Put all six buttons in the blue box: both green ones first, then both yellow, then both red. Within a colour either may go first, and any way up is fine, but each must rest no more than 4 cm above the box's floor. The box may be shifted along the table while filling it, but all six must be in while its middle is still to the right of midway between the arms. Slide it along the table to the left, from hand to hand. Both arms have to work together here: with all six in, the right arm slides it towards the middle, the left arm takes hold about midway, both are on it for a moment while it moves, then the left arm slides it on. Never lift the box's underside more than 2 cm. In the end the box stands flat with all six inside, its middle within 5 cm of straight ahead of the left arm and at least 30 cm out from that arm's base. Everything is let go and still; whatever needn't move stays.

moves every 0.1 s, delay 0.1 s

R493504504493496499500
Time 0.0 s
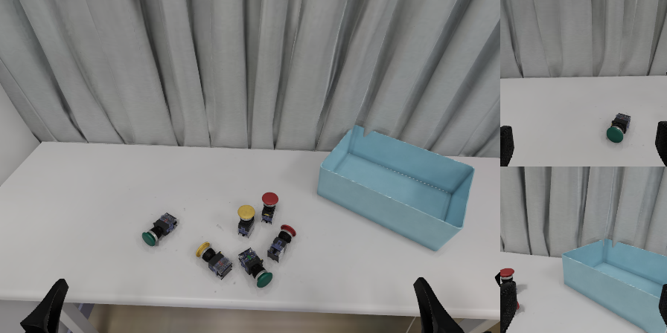C542 R568585297491502600599496509100 L428591299506513599600499494101

R486508507486493497500
R475514512477488496500
R468510515472485495500
R460508520470483493500
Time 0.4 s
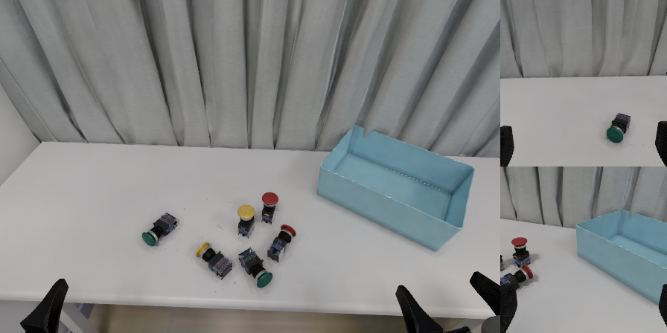C542 R563593299483524596598496519100 L428591299506513599600499494101

R454510523469483492500
R451513524468484490500
R450515525467486490500
R448518526467489487475
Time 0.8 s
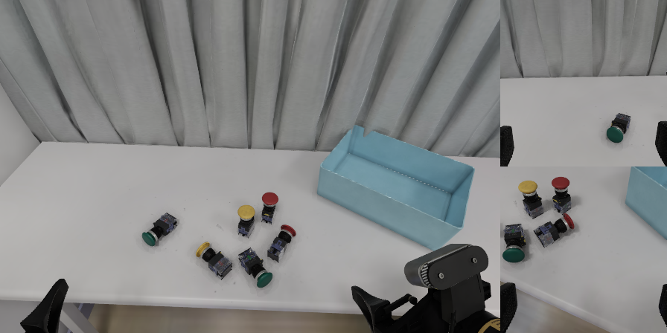C542 R547601306470565570592499540100 L428591299506513599600499494101

R445520527467489485475
R440523528468491483461
R437526529468491481473
R438524527473493483484
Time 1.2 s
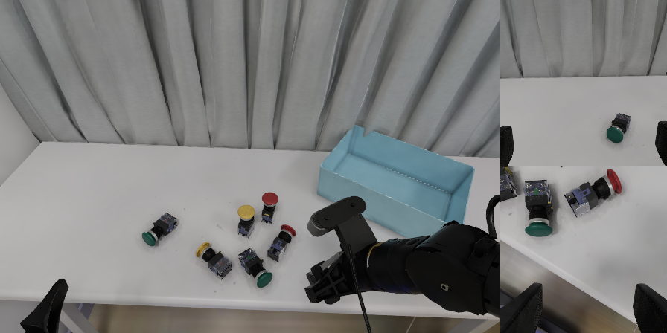C542 R528613316479591535587501550051 L428591299506513599600499494101

R442521525477494484500
R453513518483496488500
R463505513486497491500
R480493504492498496500
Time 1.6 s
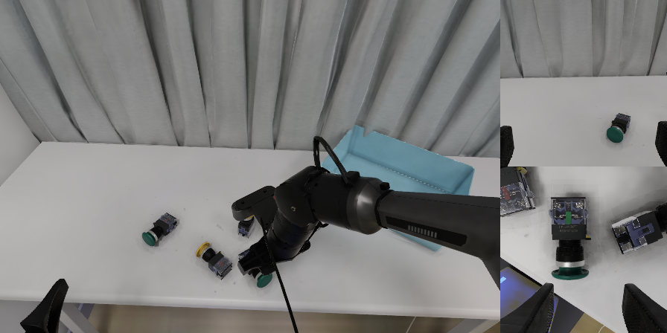C542 R512624325491599514584500555048 L428591299506513599600499494101

R493484498496499498500
R501477494
R503474494
R503474495
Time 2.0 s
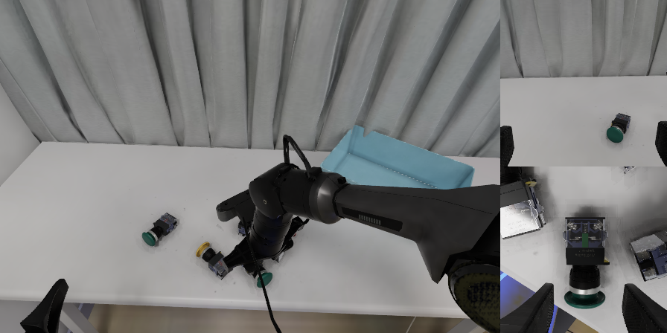C542 R508628326494599509583500555048 L428591299506513599600499494101

R503474495
R503477495
R503484495
R502492497
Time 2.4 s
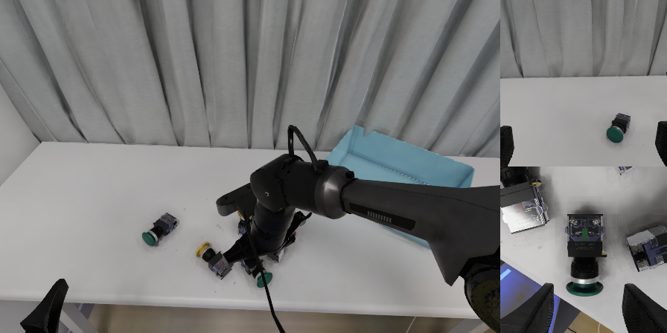C542 R508622326494599509583500555048 L428591299506513599600499494101

R501498498
hold
hold
hold
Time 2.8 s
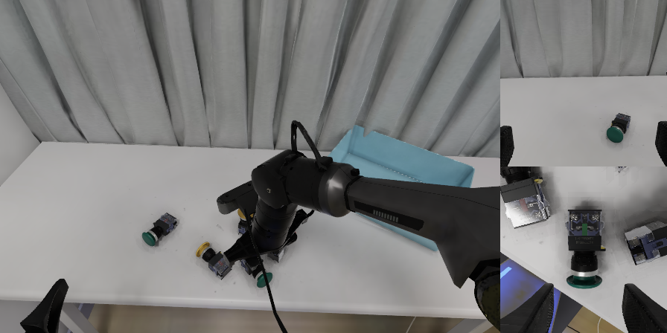C542 R508622325494599508583500555048 L428591299506513599600499494101

R498513500500499501500
R496526501501499501500
R496540502
R497550502499500499500
R498545501
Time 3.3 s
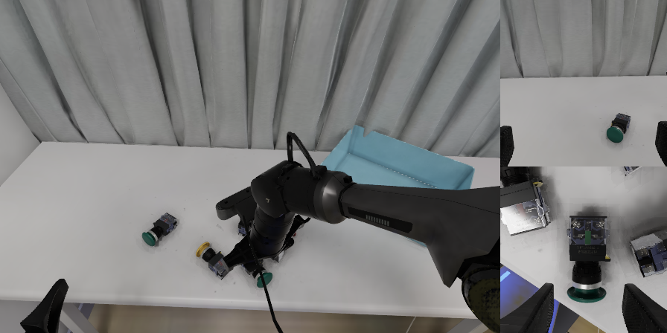C542 R507628326493599509583501556048 L428591299506513599600499494101

R499536501
R500522500
R500513500
R501508499
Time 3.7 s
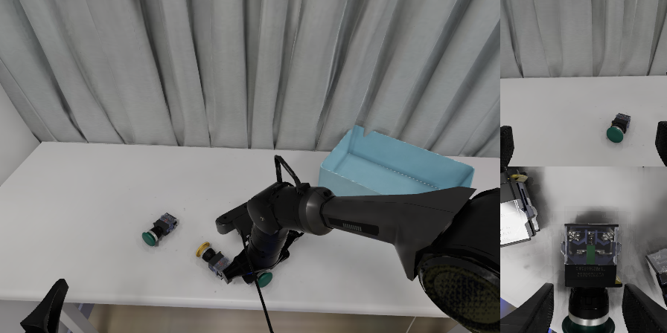C542 R507637326493599509583501556048 L428591299506513599600499494101

R501507499
R501507499
R502506498
R502505498
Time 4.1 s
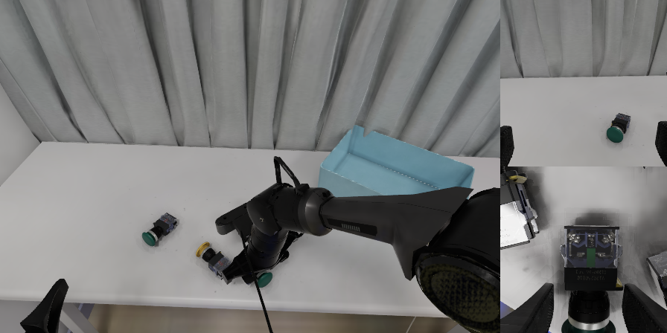C542 R507638326493599509583501556048 L428591299506513599600499494101

R501503499
R500502500
hold
hold
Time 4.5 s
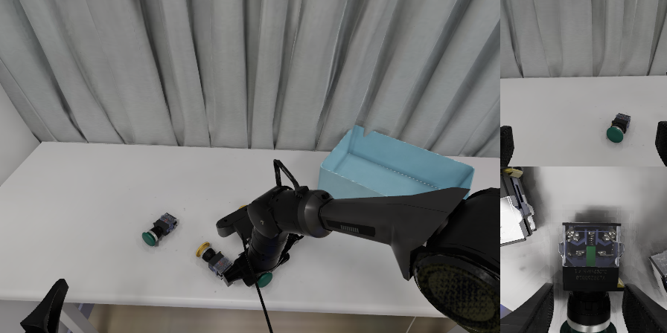C542 R507639326494599508583501556048 L428591299506513599600499494101

hold
hold
R500500500500500500460
R500500500499500500460
R500500500500500500467
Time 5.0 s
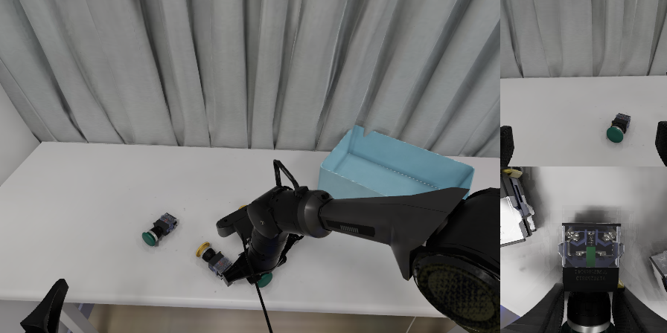C542 R507639326494599508583501556028 L428591299506513599600499494101

R500500500500500500472
R500500500500500500472
R500500500500500500472
R502484501501501501490
R503468501502502502490
R515448511506508505490
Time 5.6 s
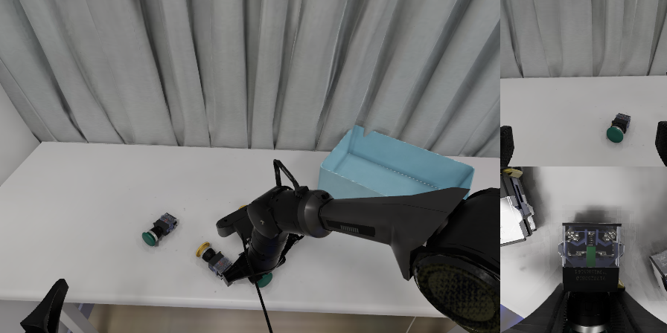C542 R507638326494599508583501556028 L428591299506513599600499494101

R525433521510514507490
R541433534511521507490
R553440541510525506490
R561449547509528504490
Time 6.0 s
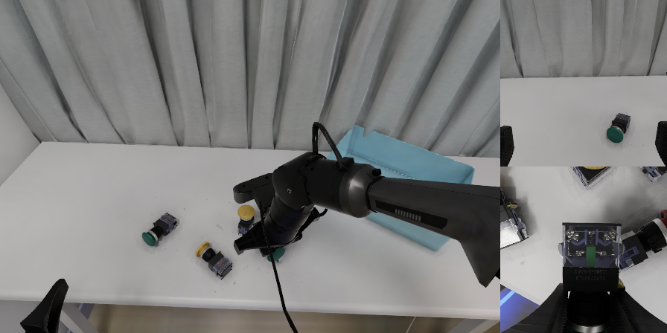C542 R517618333489598519592503539028 L428591299506513599600499494101

R563452551510529503490
R564455554510529503490
R565458555510529502490
R567463556510529502490
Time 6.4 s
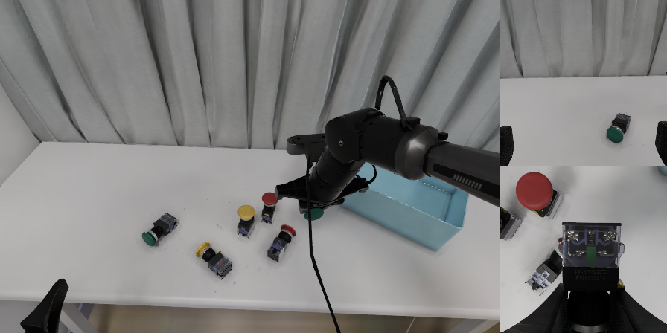C542 R534607347493596528599503512028 L428591299506513599600499494101

R569469556510530502490
R571483557508529501490
R571492557507529501490
R566511553504527500490
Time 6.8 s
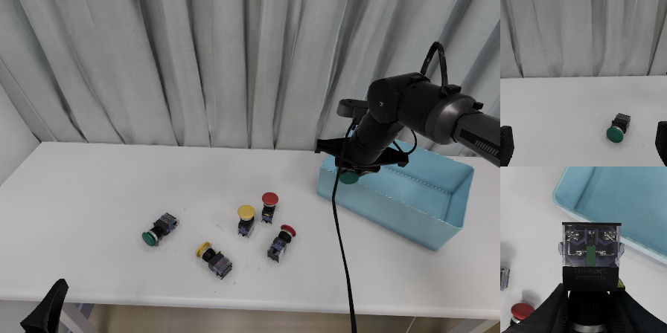C542 R555601364502594535598506479028 L428591299506513599600499494101

R561526548502525500490
R548544538498522500490
R537555530495519500490
R525554521494515500490
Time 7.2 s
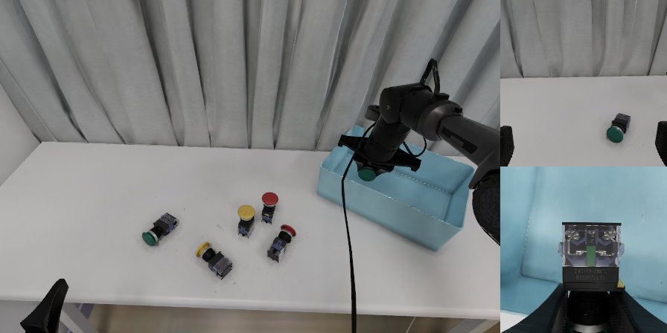C542 R573619378511596527587504451028 L428591299506513599600499494101

R517548514495513500490
R512533510498508499490
R510521509501505498490
R509502510504502498490
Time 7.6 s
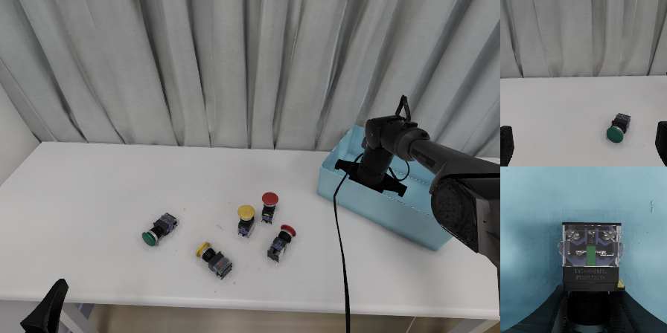C542 R575637379512598517581500441028 L428591299506513599600499494101

R508495508504501498490
R508492507503501498490
R508492507503501498490
R508492507503500498490
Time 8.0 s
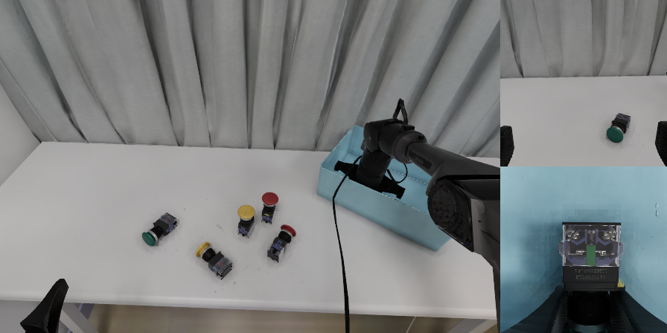C542 R575638380512598518581501441028 L428591299506513599600499494101

R508492505503500498490
R507493504503500498490
R506493504
R504494502
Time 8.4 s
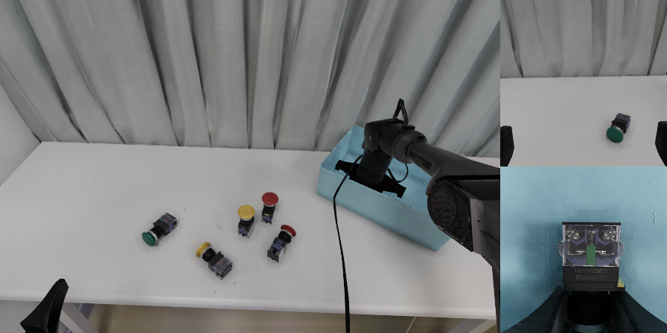C542 R577638380513597519581500441028 L428591299506513599600499494101

R501495501
R499495501
R498495501
R498496500
R499497500
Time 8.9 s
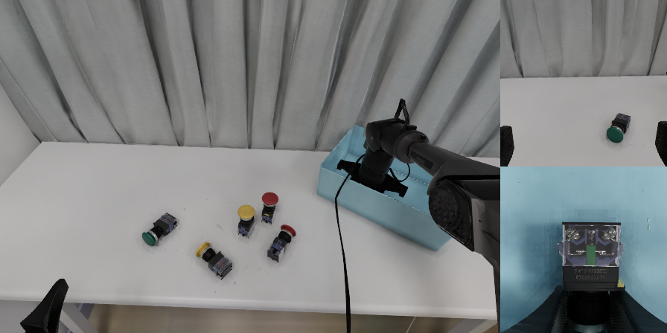C542 R578637381514597520580500441028 L428591299506513599600499494101

R499498500
hold
hold
hold
R499500500500500500524
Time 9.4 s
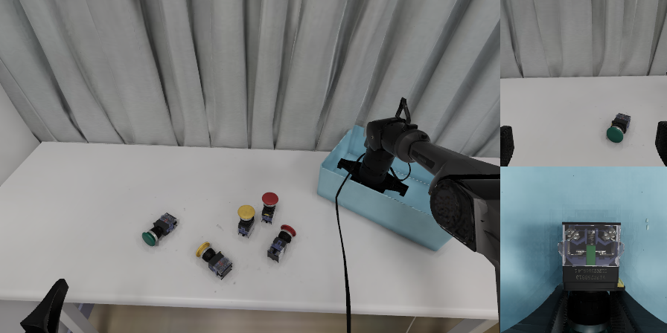C542 R578636381514597520580501441028 L428591299506513599600499494101

R499500500500500500524
R499500500500500500520
hold
hold
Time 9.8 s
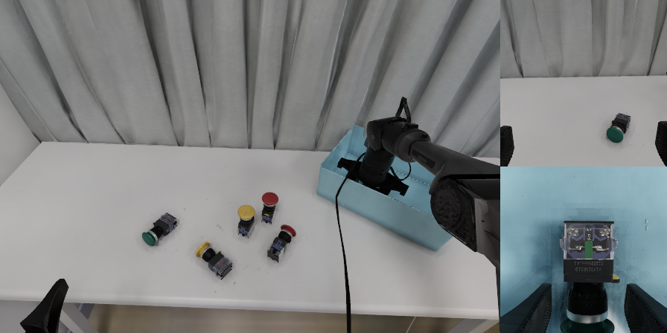C542 R577636381514597520580501441051 L428591299506513599600499494101

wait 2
R498485498501499500500
R497469496502497500500
R490448492506492499500
R484434488508486499500
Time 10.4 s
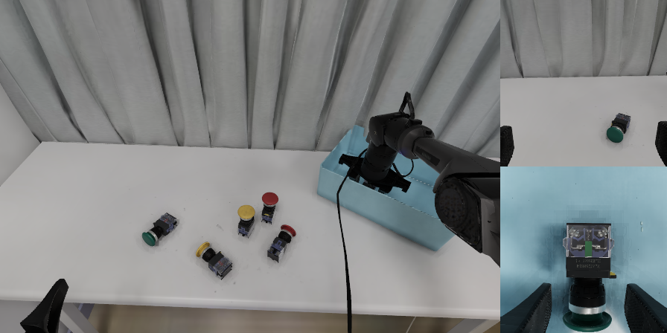C542 R577630381514596523581502441051 L428591299506513599600499494101

R468432484509481499500
R456435482509477500500
R439450479507473500500
R428464478505471501500
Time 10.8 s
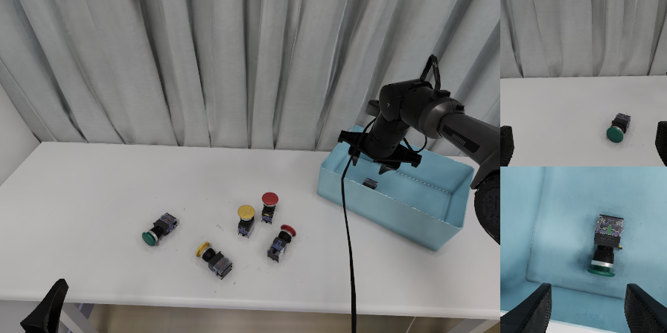C542 R568607377510593536591506459051 L428591299506513599600499494101

R420482478503469500500
R416493479502468500500
R415505480501467500514
R415511481501467501514
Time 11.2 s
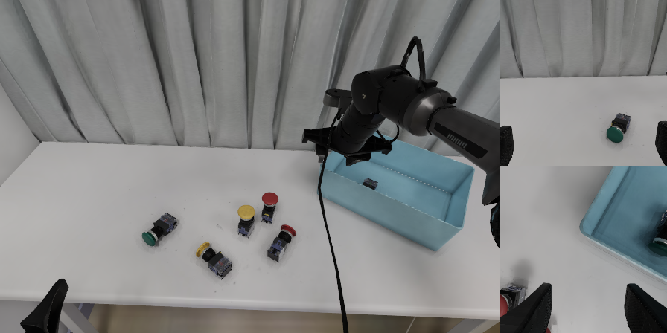C542 R540599368496592540600506497058 L428591299506513599600499494101

R415518482501467501522
R415522483501468500515
R415527483501469500520
R414529484502469500514
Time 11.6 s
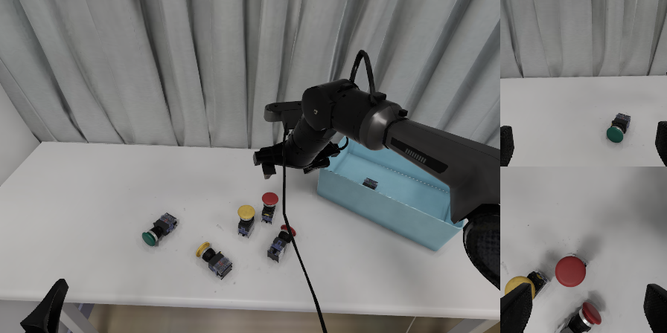C542 R517603362484592537596505528082 L428591299506513599600499494101

R414526485504470502514
R413524485504470503507
R413522484505472504500
R413521483506473504500
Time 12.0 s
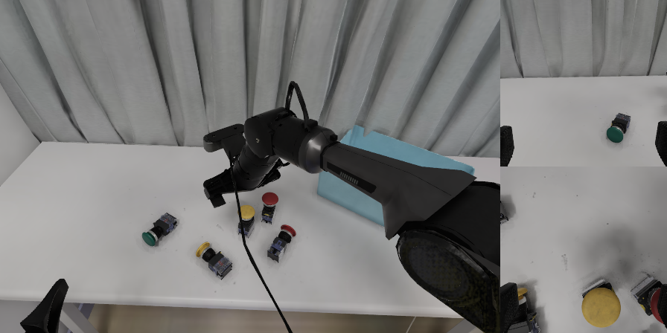C542 R488614355473591530578503562098 L428591299506513599600499494101

R418519484506476505500
R422517485506478506500
R434512487505482507500
R444508490505486507500
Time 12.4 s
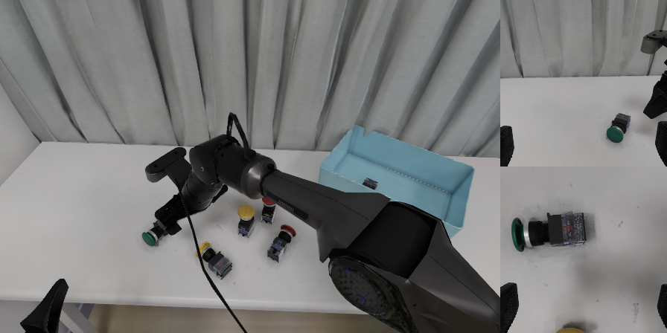C542 R465622349464590526559500581098 L428591299506513599600499494101

R464501495504492507500
R478495499502496506500
R487491502501499506500
R490489503501500506500
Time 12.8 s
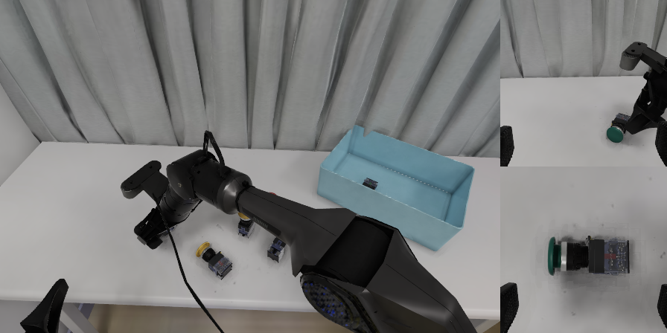C542 R458625348461589526553499585098 L428591299506513599600499494101

R492491502501500505500
R492491502500500505500
R493492502501500505500
R495494502501500503500
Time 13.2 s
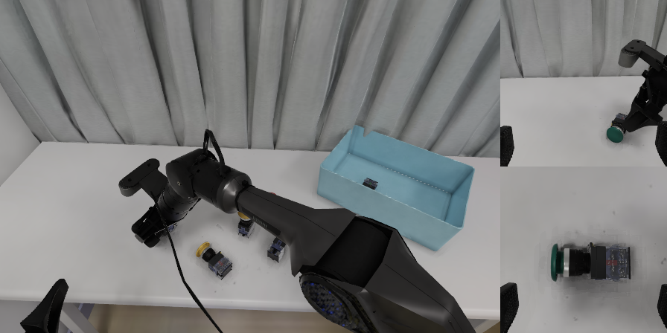C542 R456624348459588526553500585098 L428591299506513599600499494101

R498497502
hold
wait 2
R496511505500500501500
R492522510501500502500
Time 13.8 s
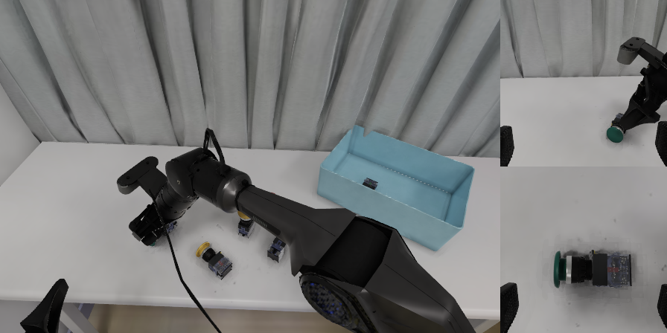C542 R455623348457586526553500585098 L428591299506513599600499494101

R488535513
R487542513500501502500
R489537510
R491527508
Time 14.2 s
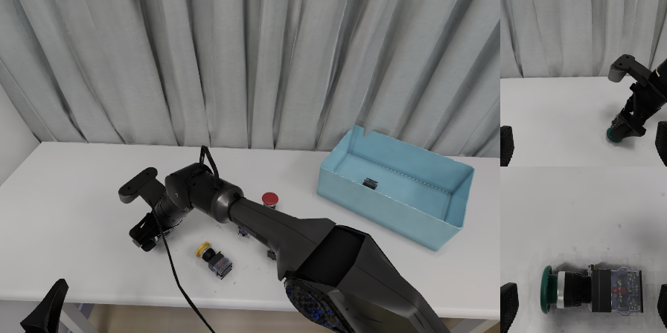C542 R451636351456586526553501585098 L428591299506513599600499494101

R494512505
R497502503
R498497501
R499496501
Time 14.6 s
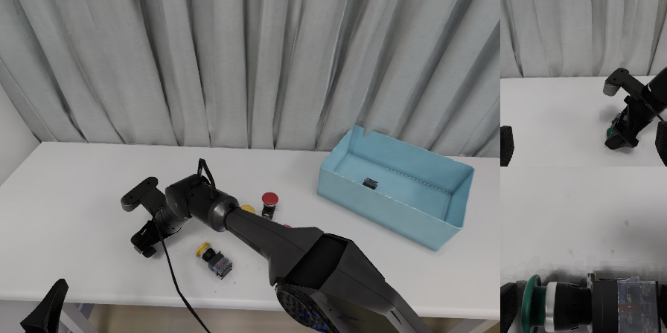C542 R450640352456586527553501584098 L428591299506513599600499494101

R499496501
R499497501
R499497501
R499497501
R500498501
R500499500
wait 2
R500500500500500500460
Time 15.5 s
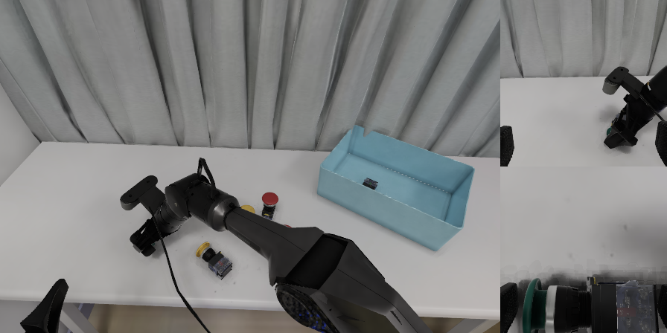C542 R450639353455585527554501584098 L428591299506513599600499494101

R500500500500500500460
R500500500500500500460
R500500500500500500460
R500500500500500500460
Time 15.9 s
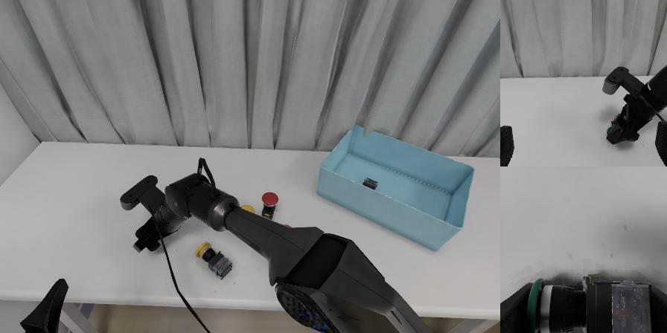C542 R450639353455585527554501584071 L428591299506513599600499494101

R500500500500500500460
R511488501500501499490
R522477502
R544469512499504498490
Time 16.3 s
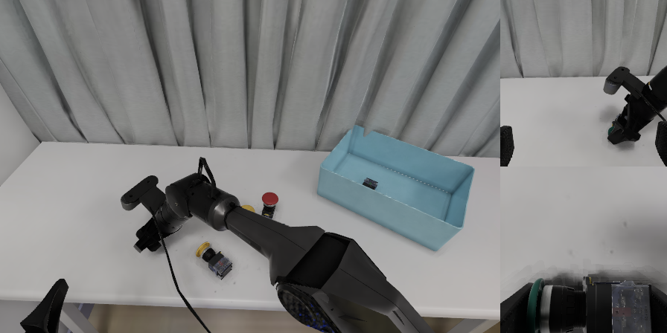C542 R453638352457586526554502584071 L428591299506513599600499494101

R560464523499507498490
R572466530500509498490
R577470532500509498490
R578474531500509498490
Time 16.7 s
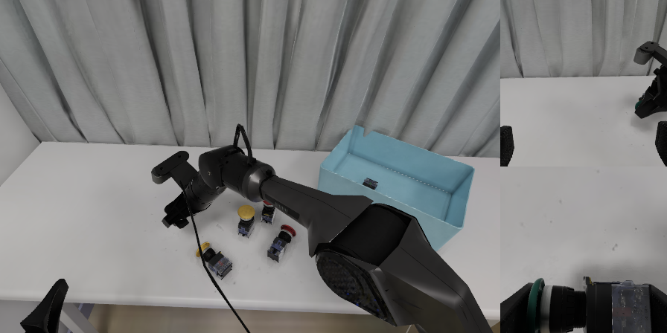C542 R470626359459587529561502579071 L428591299506513599600499494101

R576477530500509499490
R576478528500509499490
R576480527501509499490
R577481527501509500490
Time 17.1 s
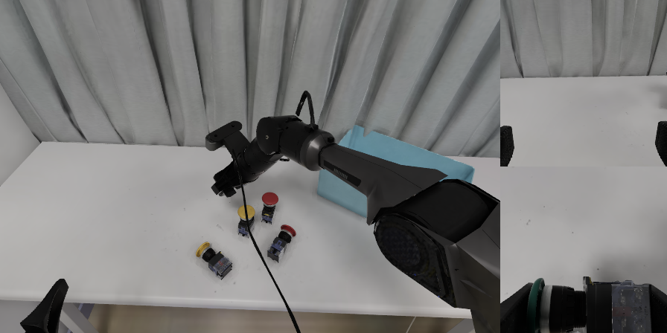C542 R498614372463585537572500570071 L428591299506513599600499494101

R577482527501509500490
R577484527501509500490
R577486526502509500490
R576489527502509500490
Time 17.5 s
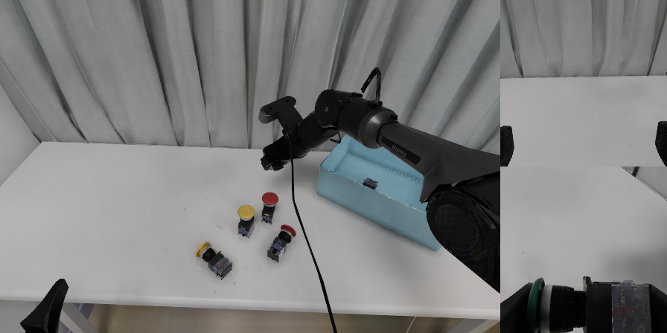C542 R521606381467583544579499561071 L428591299506513599600499494101

R576491529503509500490
R576497530503509500490
R576504531503509500490
R574523531500509500490
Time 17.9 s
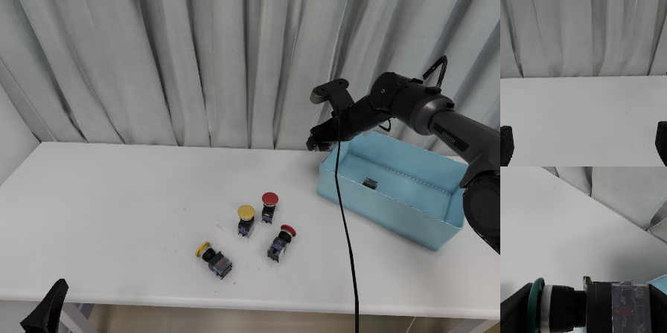C542 R547600391473580554586495551071 L428591299506513599600499494101

R571537530498508500490
R557557525495506501490
R546570520493504502490
R527574513491501502490
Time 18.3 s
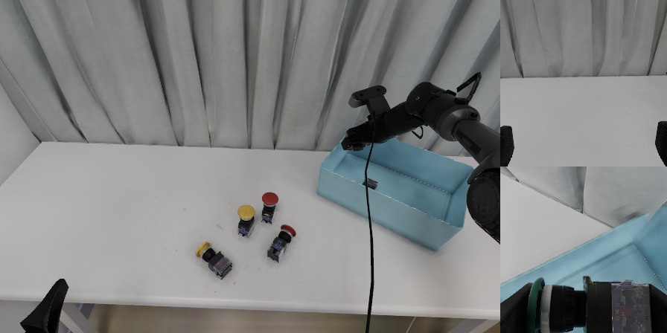C542 R571611400479581555591495541071 L428591299506513599600499494101

R513571509492500502490
R503556505494499502490
R498544503496499502490
R497525502
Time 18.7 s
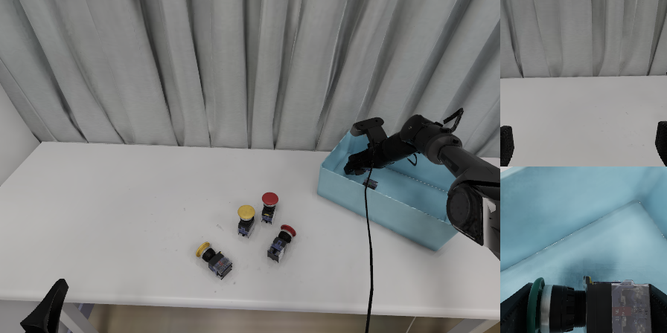C542 R577635402478585548592501540071 L428591299506513599600499494101

R498511501
R497503501
R497501500
R497501500
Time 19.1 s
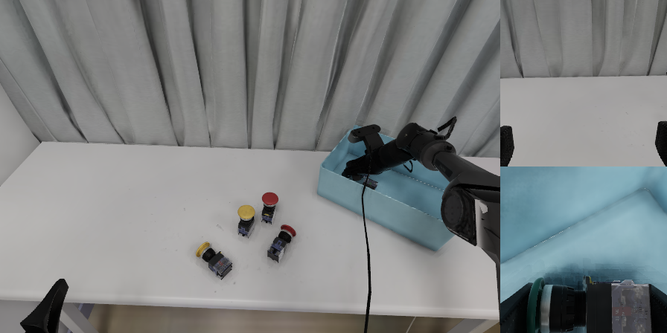C542 R577637402479585548592501540071 L428591299506513599600499494101

R497502499
R498502499
R498503499
R499503498
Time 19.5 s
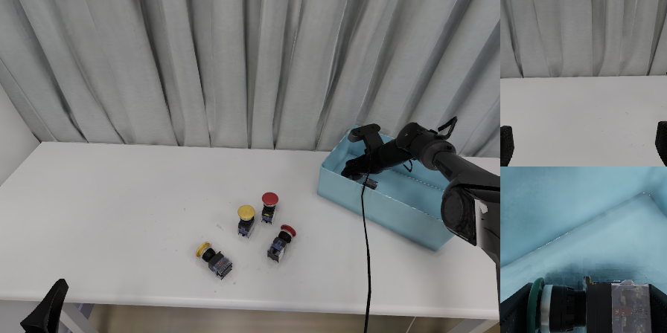C542 R576637402478585548592501540071 L428591299506513599600499494101

R500502498
hold
hold
hold
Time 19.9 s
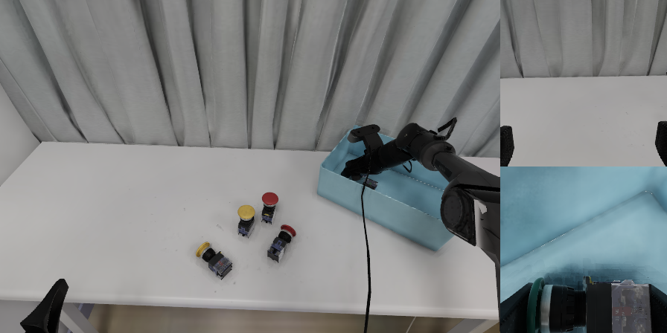C542 R576638402477585548591502541071 L428591299506513599600499494101

hold
hold
R500500500500500500521
R500500500500500500521
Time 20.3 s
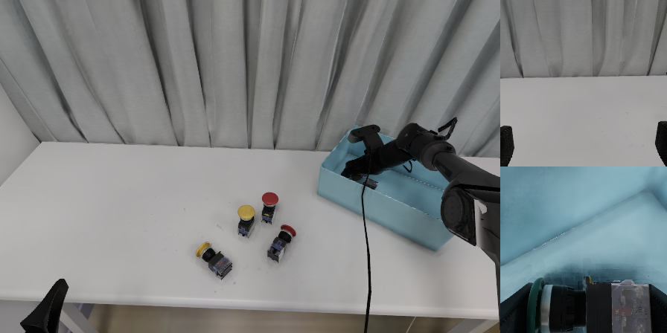C542 R576638402477585548591502541072 L428591299506513599600499494101

R500500500500500500517
hold
hold
hold
